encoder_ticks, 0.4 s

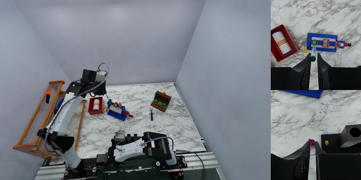R joints 88 112 74 -54 68 101, 158 42 84, 91 -5 -40, -11 -98 -14, 11. L joints -23 104 122 -61 2 -1, 416 124 308, 67 -31 -68, -39 -92 3, 11. Camera -111 -68 879, 67 -4 -74, -8 -100 -2
3044,3327,2895,1430,2822,3195,11,1781,3229,3436,1357,2066,2037,11

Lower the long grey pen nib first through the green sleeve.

3038,3332,2862,1398,2859,3175,0,1770,3240,3453,1358,2052,2044,0
